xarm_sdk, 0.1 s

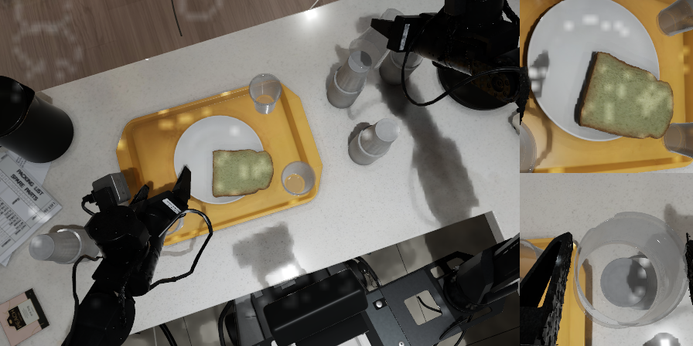R 475 -312 273, 74 12 -67, -16 -93 -34, 55. L 393 138 214, 70 -39 -60, -9 -88 47, 90. Camera 239 30 865, 16 -7 -99, -40 -92 0
right.set_servo_cartesian([475.5, -312.0, 272.8, -153.1, -41.7, -28.2])
right.set_gripper_position(465)
left.set_servo_cartesian([393.2, 138.2, 213.5, 141.7, -40.4, 21.5])
left.set_gripper_position(758)

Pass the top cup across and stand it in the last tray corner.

right.set_servo_cartesian([475.8, -280.3, 271.9, -147.4, -38.7, -31.6])
right.set_gripper_position(449)
left.set_servo_cartesian([401.9, 123.8, 223.5, 137.0, -37.2, 25.5])
left.set_gripper_position(767)
